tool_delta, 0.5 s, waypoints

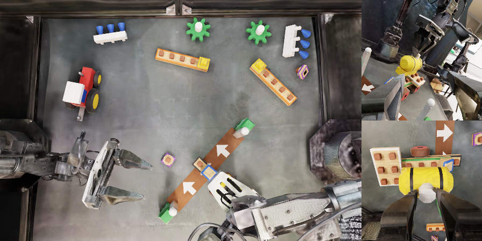R 116 674 -84, -1 100 4, -71 -4 70, 24. L -83 656 -52, 97 -17 -15, -22 -50 -84, 64. Camera 861, 0 99 12, 100 1 0

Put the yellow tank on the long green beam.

R499496512504502498476 L498499499500499500501
